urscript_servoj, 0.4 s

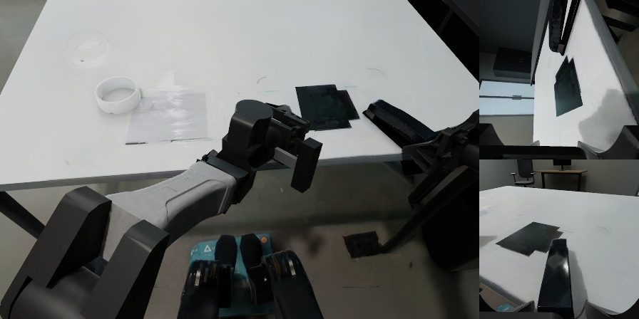R joints -16 122 88 9 -52 -20, 564 -277 21, 75 61 -26, 63 -78 -1, 68. L joints -22 118 79 22 16 84, 563 21 53, 75 -60 -28, -33 2 -94, 50. Camera 100 67 521, 59 5 -80, 13 -99 3
servoj([-0.2767, 2.1289, 1.5338, 0.1541, -0.9089, -0.3415]) # right
rq_move(21) # right
servoj([-0.3830, 2.0534, 1.3747, 0.3816, 0.2787, 1.4642]) # left
rq_move(83) # left

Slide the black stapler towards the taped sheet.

servoj([-0.2626, 2.1589, 1.4902, 0.2576, -0.8831, -0.3196]) # right
rq_move(20) # right
servoj([-0.3850, 2.0760, 1.3858, 0.4128, 0.2628, 1.4580]) # left
rq_move(81) # left
